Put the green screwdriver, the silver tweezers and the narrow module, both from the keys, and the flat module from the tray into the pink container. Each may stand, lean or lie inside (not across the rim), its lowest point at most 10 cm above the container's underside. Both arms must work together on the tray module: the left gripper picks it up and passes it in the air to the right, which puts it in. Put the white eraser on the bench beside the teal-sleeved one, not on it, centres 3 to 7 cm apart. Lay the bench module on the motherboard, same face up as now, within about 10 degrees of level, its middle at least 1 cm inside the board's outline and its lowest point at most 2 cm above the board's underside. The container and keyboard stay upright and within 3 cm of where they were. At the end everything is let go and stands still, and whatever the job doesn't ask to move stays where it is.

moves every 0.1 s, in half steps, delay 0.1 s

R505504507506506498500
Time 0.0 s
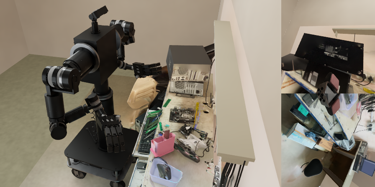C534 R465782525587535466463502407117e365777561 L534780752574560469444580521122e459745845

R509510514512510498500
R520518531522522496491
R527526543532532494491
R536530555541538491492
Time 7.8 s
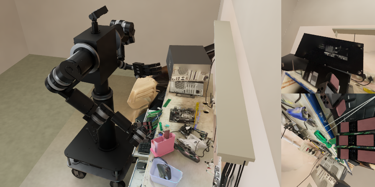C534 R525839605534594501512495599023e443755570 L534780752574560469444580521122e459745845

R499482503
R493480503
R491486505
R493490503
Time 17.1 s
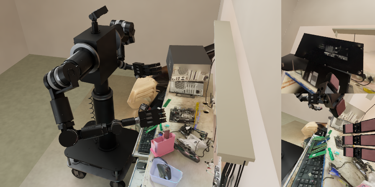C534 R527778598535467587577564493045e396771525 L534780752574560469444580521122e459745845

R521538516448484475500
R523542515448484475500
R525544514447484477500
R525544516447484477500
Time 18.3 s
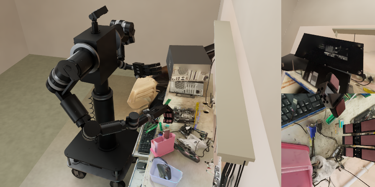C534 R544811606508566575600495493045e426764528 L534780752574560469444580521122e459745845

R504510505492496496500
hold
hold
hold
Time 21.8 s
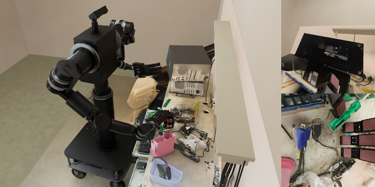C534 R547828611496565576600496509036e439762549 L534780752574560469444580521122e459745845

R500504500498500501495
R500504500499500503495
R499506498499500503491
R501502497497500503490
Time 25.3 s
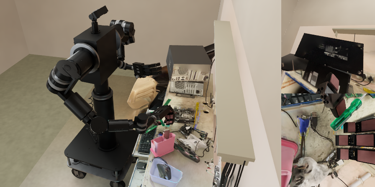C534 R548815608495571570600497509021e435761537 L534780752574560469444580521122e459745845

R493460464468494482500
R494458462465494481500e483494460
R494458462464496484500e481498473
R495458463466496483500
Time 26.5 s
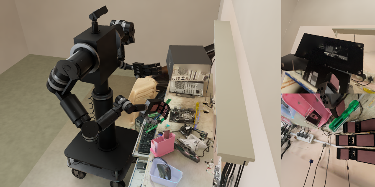C534 R544787583527596498592475531021e427760522 L534780752574560469444580521122e459745845

R490438446449494477500
R490436444448494475500
R490440446450494476500e479506489
R489450449451494478500e473510495
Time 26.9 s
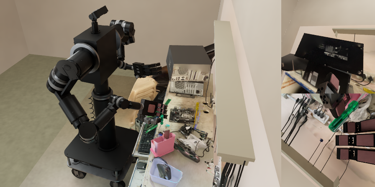C534 R542772569548577458583474549021e424760518 L534780752574560469444580521122e459745845

R492480462464498484500
R495506474475498490500
R500536487486498497500
R503560497495500504500e473530536
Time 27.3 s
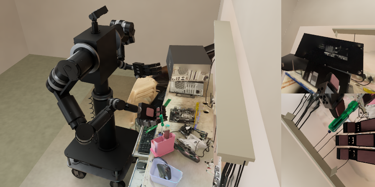C534 R541769561557558442579478557021e419762518 L534780752574560469444580521122e459745845

R501564504496500506500e477534547
R500564506498502507500
R504558505498500507500
R504554505498500505500
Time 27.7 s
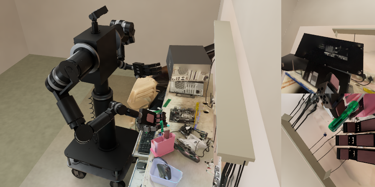C534 R542782562555559440580483557021e415767524 L534780752574560469444580521122e459745845

R502546506498500505500e487522539
R502540506498500505500e486522544
R501530504
R501518502
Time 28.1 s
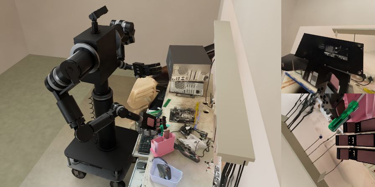C534 R543791563553559439581487558021e413770530 L534780752574560469444580521122e459745845

R500508500
hold
hold
hold
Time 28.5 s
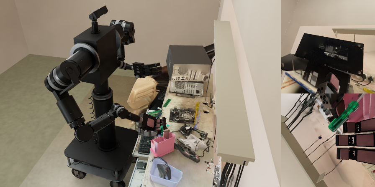C534 R543793563553559439581487558021e413770531 L534780752574560469444580521122e459745845

R500504500
R500508500
R498510501498500501514
R498510501498500501514e493508520
R500506500500500500513e494508517
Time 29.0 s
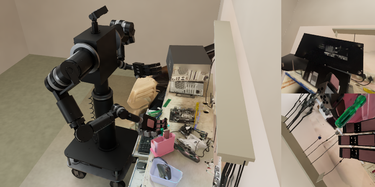C534 R543794563553559439581488558031e412770531 L534780752574560469444580521122e459745845

R500502500503500501509
hold
hold
hold
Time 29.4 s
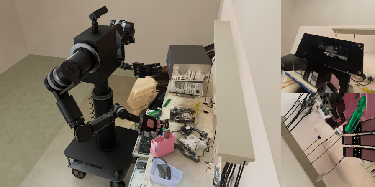C534 R543795563553559439580488558045e412771533 L534780752574560469444580521122e459745845

hold
hold
R500490500
R499480498
R502464499
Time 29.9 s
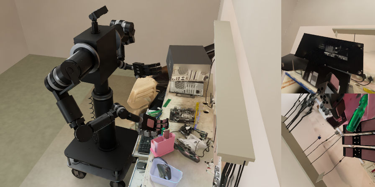C534 R543793563553559439581488558045e412771533 L534780752574560469444580521122e459745845

R501452502
R491452522
R484458542
R483472547
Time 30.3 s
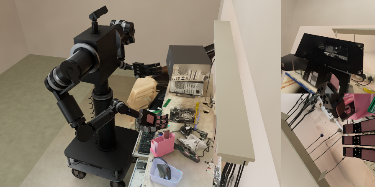C534 R541784566552559439581488558045e414770533 L534780752574560469444580521122e459745845

R486484542
R491492522
R498498507
hold
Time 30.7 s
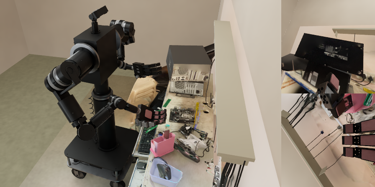C534 R539781572553559439581488558045e415771538 L534780752574560469444580521122e459746845

hold
R493506503504504505500 L500508489498498505489
R484512504510506509500 L500514477496498512489
R469520507522508518509 L498526456492496524500
R455530511531512527509 L498538439489494534500e440538454
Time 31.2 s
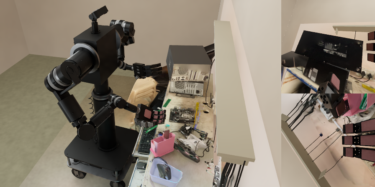C534 R536783573547566442583489554048e415772539 L534783748569565469437576518111e457748842

R447534513537516531510 L498544426487492539492e426546438
R441538514543518535508 L497548424488490541492
R439540514544518537511 L500542425487492539500
R438540512544518537508 L501538434487492535500
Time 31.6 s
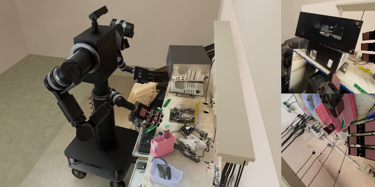C534 R523792576519590462591498540066e414773543 L534793731549580466417555509103e444757829

R438540512543518535510 L498534443488494530494
R440540512543520535508 L498532449490494529494e393514386
R438542512544520537511e482502492 L499530451489494528500e494526445
R438542511544518537508e478502487 L498532456487490528500
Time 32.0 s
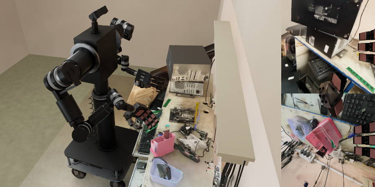C534 R509801579487599495595513528083e411774545 L533801718531587462406535502096e433764810

R439544508544518537514 L501534440490496529500
R438544511544518537511 L504534430490498531500e681536475
R438544511544518537500 L506532431490496531500e627526450
R437544509544520537500 L505530434490496529500
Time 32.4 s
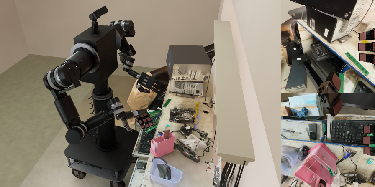C534 R495811582462587532592532523100e405775544 L533810706511589456401509494096e465772809

R437544509542520538500 L503524452493496522500
R436546511543518540500 L504514471495496515500e554504473
R442540511540516534500e470500488 L501506485496498506500e557496492
R450534508535516530500e472500487 L505498496
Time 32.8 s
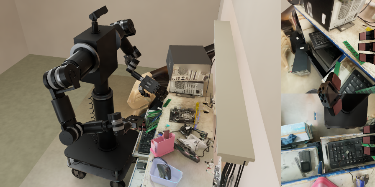C534 R481820585447557563583551524100e398776544 L533815697499587451401493491096e478774801

R465526503523512521500
R480516503513506512500 Le532494499
R490508502506502504500 Le530494500
R498502501
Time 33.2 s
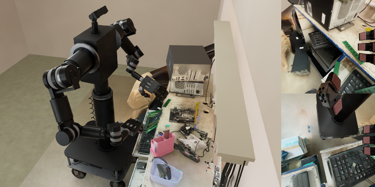C534 R474825586445538574577558527100e394776543 L533815697499587451401494491096e483774801

hold
hold
hold
hold
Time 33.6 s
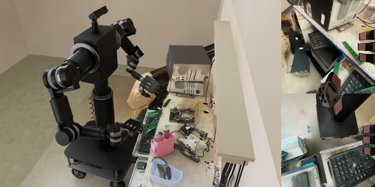C534 R474825586446538575577557527100e394776543 L533815697499587451401494491096e483774801

hold
hold
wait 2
L502508499
L506516498
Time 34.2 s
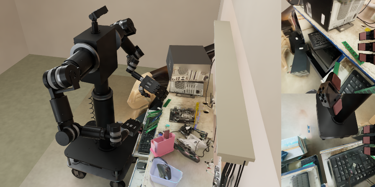C534 R474825586446538575577557527100e394776543 L533815697499587451401494491096e484773801

L509526496
L509534496e511500496
L508530499e507500495
L507522497
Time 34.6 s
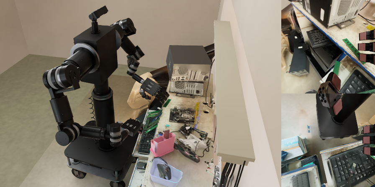C534 R474825586446538575577557527100e394776543 L535821696499587451401494491096e484774800

L511516489503490501500
L518512480501482502500
L527506469498474501500
L534502466500468500500
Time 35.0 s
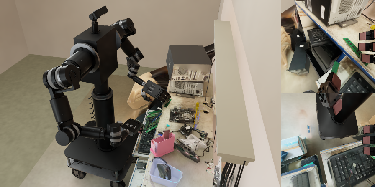C534 R474825586446538575577557527100e394776543 L538824694502588452401494484096e483775794

L537500467500466500500
L541500472500464500500
L541500474500464500500
L545500477500464500500
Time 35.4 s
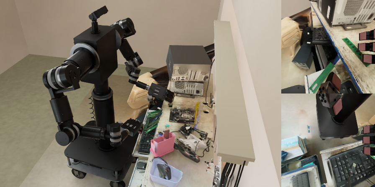C534 R474825586446538575577557527100e394776543 L548825688517588455411494455096e480778769

L544500481500464500500
L543498484500466500500
L531498486500476500500
L519498489500486500500
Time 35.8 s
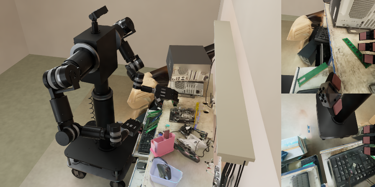C534 R474825586446538575577557527100e394776543 L557825685527588461425494434096e482775750

L509498495500494500500
hold
hold
hold
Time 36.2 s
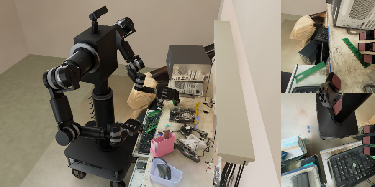C534 R474825586446538575577557527100e394776543 L559825683530588462429494430096e483774745

L500492500
L500484500
L500480513498512501500
L501476525498526501500
L502486546500540500500
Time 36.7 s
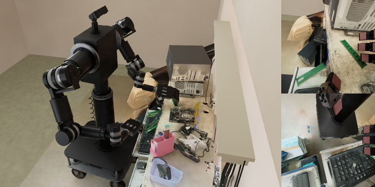C534 R474825586446538575577557527100e394776543 L559821684528588461426494433096e483774748

L505496558500550500500
L504500567500554500500
L504500569500556500500e580452690
L507504566502550499500e586432666
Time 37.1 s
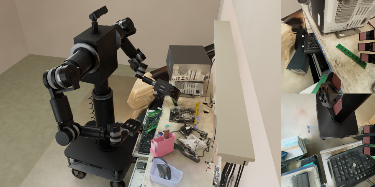C534 R474825586446538575577557527100e394776543 L559819696508587452405493471096e490775786

L512504562503546497500
L507512540501530497500
L507520525502512499500
L498520507500502500500
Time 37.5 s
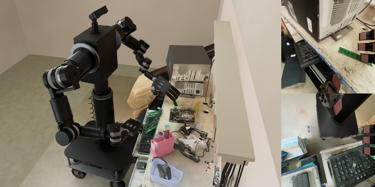C534 R474825586446538575577557527100e394776543 L560821705495588452400494499096e501764811

L494518500500494500500
L476512492501484502500
L463508486500474500500
L456504478498468501500
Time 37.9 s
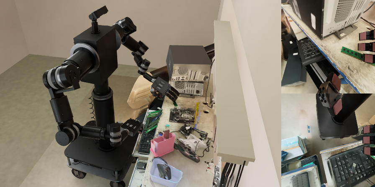C534 R474825586446538575577557527100e394776543 L558824705500588452401495490096e495767807

L450502476499464503500
L449502472498460501500
L450502470498458501500
L454502468501460502500e448520385
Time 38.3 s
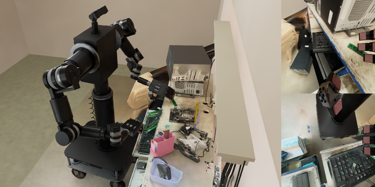C534 R474825586446538575577557527100e394776543 L549824701515588454408495461096e481777787

L456502467499460503500e454510383
L469502473498470501500
L478502482500482500500
L490500491500492500500
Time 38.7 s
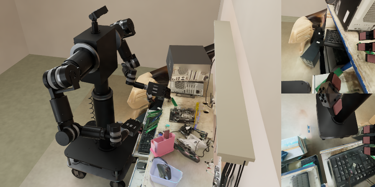C534 R474825586446538575577557527100e394776543 L541825696526588459422494438096e472779766

L498500494
hold
hold
hold
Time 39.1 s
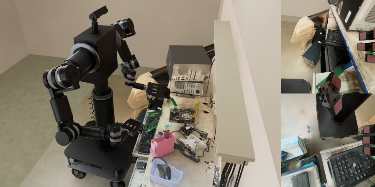C534 R474825586446538575577557527100e394776543 L541825696527588460423494436096e471779763

L501490502
L503482503
L522476509
L540472515
L559486521
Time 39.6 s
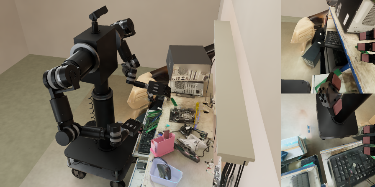C534 R474825586446538575577557527100e394776543 L544821697526588460423494436096e473779765

L573500524
L555512520
L533520513
L511516507e517498506
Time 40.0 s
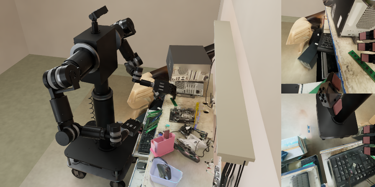C534 R474825586446538575577557527100e394776543 L556821701526588460423494436096e479778768

L493512503e508500505
L478506500
L466502500
L461502500
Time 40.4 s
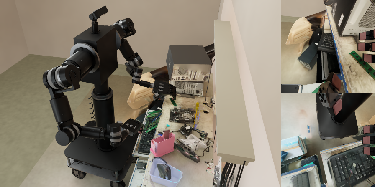C534 R474825586446538575577557527100e394776543 L554823702527588460423494436096e480778769

L460502500
L460502500
L461502500
L471500498
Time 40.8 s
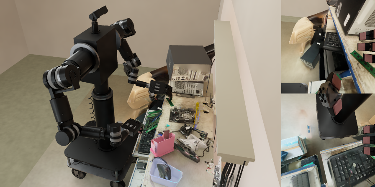C534 R474825586446538575577557527100e394776543 L545823702527588460423494436096e475779770

L482500498
L491502499
hold
hold
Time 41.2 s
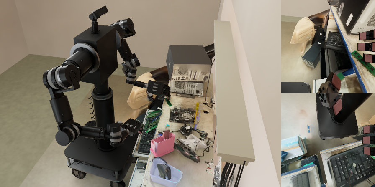C534 R474825586446538575577557527100e394776543 L542823701527588460423494436096e473779770

hold
L500492500
L500484500
L505480502500514500500
L510478505500528500500
L517488511500544500500
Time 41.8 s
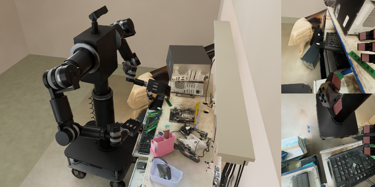C534 R474825586446538575577557527100e394776543 L542820701523588458418494443096e475779775

L519496512500558500500
L519506516500548500500
L518512515500536500500e561462588
L512516508501520497500e534478545
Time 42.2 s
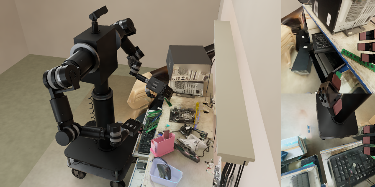C534 R474825586446538575577557527100e394776543 L545820703505587452403493477096e485774797

L507518506
L492514496500490500500
L487508488501478502500
L478504476501468502500
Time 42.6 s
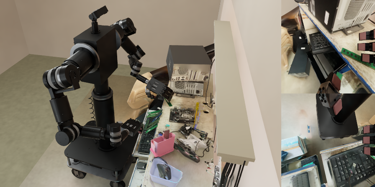C534 R474825586446538575577557527100e394776543 L546823703507588452403494476096e486774797

L474502471500458500500
L475500467498456501500
L476500464498456501500
L483500466500456500500
